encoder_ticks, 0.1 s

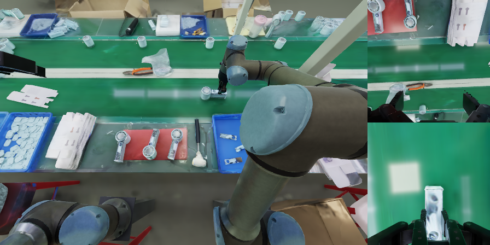R joints 88 -59 91 -123 -90 -89, 655 -197 61, 1 0 -100, -100 5 -1, 24. L joints 86 -121 103 -101 -89 -1, 379 417 475, 49 -1 -87, 4 100 1, 88. Camera 108 4 760, 43 1 -90, 3 -100 0
3046,1375,3088,646,1025,1038,24,3030,669,3217,897,1031,2041,88

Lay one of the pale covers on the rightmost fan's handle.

3047,1376,3089,646,1026,1038,5,3030,669,3217,897,1031,2041,88
